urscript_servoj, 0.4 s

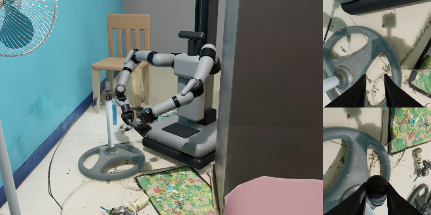R joints -8 92 -37 -122 -53 -34 -5, 303 -225 228, 21 59 -78, 35 70 62, 25. L joints -54 11 -68 -57 -28 -63 -54, 369 -58 242, -39 -34 -85, 2 92 -38, 24. Camera 1560 1132 1021, -71 -62 -34, -66 75 0
servoj([-0.1390, 1.6069, -0.6400, -2.1310, -0.9325, -0.5972, -0.0946]) # right
rq_move(183) # right
servoj([-0.9409, 0.1972, -1.1899, -0.9924, -0.4857, -1.1038, -0.9506]) # left
rq_move(187) # left

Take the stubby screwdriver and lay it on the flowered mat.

servoj([-0.1921, 1.5225, -0.6214, -2.1835, -0.8367, -0.6781, -0.1165]) # right
rq_move(255) # right
servoj([-0.9317, 0.1700, -1.1614, -0.9182, -0.1792, -1.1391, -0.9832]) # left
rq_move(188) # left
